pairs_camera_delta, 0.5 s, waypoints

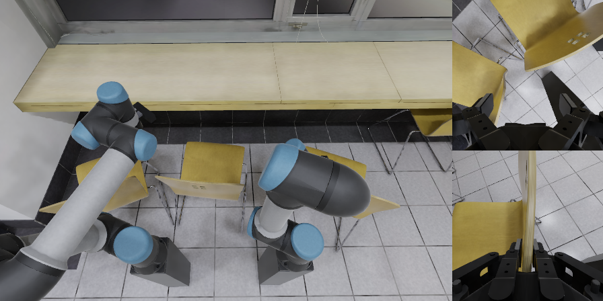R 428 142 1117, 58 54 61, -39 84 -38, 12. L -325 -15 933, 0 52 85, 76 56 -34, 85. Camera 1090, -1 -54 -84

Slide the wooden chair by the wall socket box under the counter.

R: position x=+22 y=-3 z=+2 rotation rx=-0.1 ry=-1.3 rz=-1.2 grip=-12
